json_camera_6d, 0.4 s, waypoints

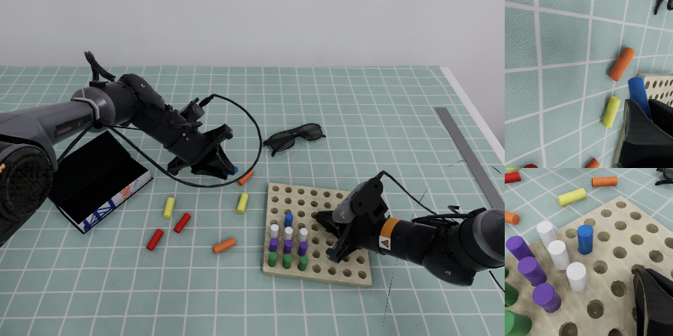R 131 93 608, -62 -10 78, 69 -55 47, 0. L -51 3 627, 63 48 61, 78 -47 -43, 12. Camera 554, 2 -63 -78
{"right": {"position": [0.131, 0.093, 0.608], "rotation": [-0.382, -0.827, -0.413, 0.687, -0.553, 0.472], "gripper": 0.000}, "left": {"position": [-0.051, 0.003, 0.627], "rotation": [-0.081, -0.743, 0.665, 0.776, -0.465, -0.426], "gripper": 0.012}}

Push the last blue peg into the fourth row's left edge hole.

{"right": {"position": [0.133, 0.097, 0.610], "rotation": [-0.405, -0.833, -0.378, 0.687, -0.550, 0.475], "gripper": 0.000}, "left": {"position": [-0.031, 0.017, 0.604], "rotation": [-0.340, -0.531, 0.776, 0.728, -0.671, -0.141], "gripper": 0.000}}
